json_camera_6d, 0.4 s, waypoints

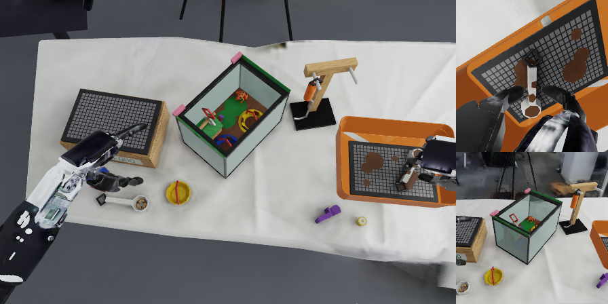R 410 45 757, -11 22 97, -82 -58 4, 24, tips 20 3 148, 13 50 146, 0 30 93, -13 21 91, -33 33 92. L -173 -1 696, 85 -4 52, 12 -95 -28, 94, tips 17 -30 146, 27 88 135, 28 31 78, 40 30 74, 52 31 72. Camera 770, 0 -37 -93
{"right": {"position": [0.410, 0.045, 0.757], "rotation": [-0.569, 0.787, -0.239, -0.815, -0.578, 0.040], "gripper": 0.024, "thumb": [0.020, 0.003, 0.148], "index": [0.013, 0.050, 0.146], "middle": [0.000, 0.030, 0.093], "ring": [-0.013, 0.021, 0.091], "little": [-0.033, 0.033, 0.092]}, "left": {"position": [-0.173, -0.001, 0.696], "rotation": [-0.508, -0.302, 0.807, 0.122, -0.952, -0.279], "gripper": 0.094, "thumb": [0.017, -0.030, 0.146], "index": [0.027, 0.088, 0.135], "middle": [0.028, 0.031, 0.078], "ring": [0.040, 0.030, 0.074], "little": [0.052, 0.031, 0.072]}}

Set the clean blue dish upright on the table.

{"right": {"position": [0.410, 0.038, 0.740], "rotation": [-0.567, 0.789, -0.237, -0.816, -0.576, 0.038], "gripper": 0.030, "thumb": [0.020, 0.003, 0.148], "index": [0.013, 0.050, 0.146], "middle": [0.000, 0.030, 0.093], "ring": [-0.013, 0.021, 0.091], "little": [-0.033, 0.033, 0.092]}, "left": {"position": [-0.190, 0.008, 0.698], "rotation": [-0.597, -0.402, 0.694, 0.259, -0.916, -0.308], "gripper": 0.089, "thumb": [0.017, -0.030, 0.146], "index": [0.027, 0.088, 0.135], "middle": [0.028, 0.031, 0.078], "ring": [0.040, 0.030, 0.074], "little": [0.052, 0.031, 0.072]}}
